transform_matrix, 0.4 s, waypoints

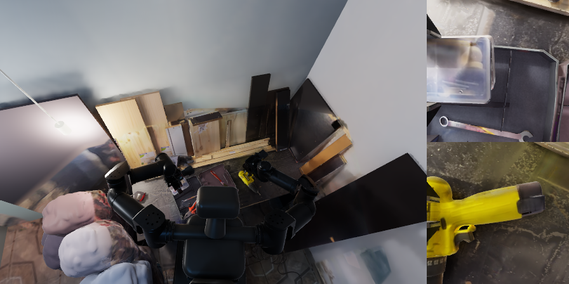R 430 -219 76, 0 -1 -100, -75 -66 0, 21. L 311 239 75, 0 1 -100, -81 -59 -1, 68. Camera -95 18 1393, 50 0 -87, 3 -100 2
right matrix: 0.659 -0.752 0.000 0.430 -0.752 -0.659 -0.007 -0.219 0.005 0.004 -1.000 0.076; gripper: 0.021
left matrix: 0.586 -0.810 0.002 0.311 -0.810 -0.586 0.007 0.239 -0.005 -0.006 -1.000 0.075; gripper: 0.068

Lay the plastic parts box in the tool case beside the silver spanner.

right matrix: 0.578 -0.816 -0.005 0.430 -0.816 -0.578 0.001 -0.233 -0.004 0.004 -1.000 0.072; gripper: 0.020
left matrix: 0.538 -0.843 0.006 0.312 -0.843 -0.538 0.005 0.232 -0.001 -0.008 -1.000 0.069; gripper: 0.053
